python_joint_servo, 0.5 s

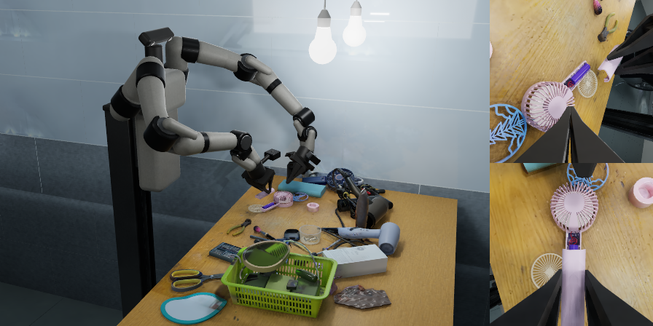R joints -47 42 -68 -115 48 47 -5, 383 16 85, 19 50 -84, 92 -39 -3, 22. L joints -75 25 -104 -50 80 20 -70, 435 117 87, -28 -70 -66, -69 -34 64, 0. Camera 910 -1656 823, -32 88 -34, 94 34 0
right.servo_j([-0.822, 0.734, -1.193, -2.012, 0.840, 0.815, -0.093])
right.gripper.move(0.022)
left.servo_j([-1.315, 0.432, -1.816, -0.867, 1.388, 0.357, -1.230])
left.gripper.move(0.000)

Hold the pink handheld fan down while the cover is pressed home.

right.servo_j([-0.814, 0.701, -1.219, -1.994, 0.813, 0.840, -0.060])
right.gripper.move(0.011)
left.servo_j([-1.289, 0.420, -1.823, -0.840, 1.369, 0.346, -1.232])
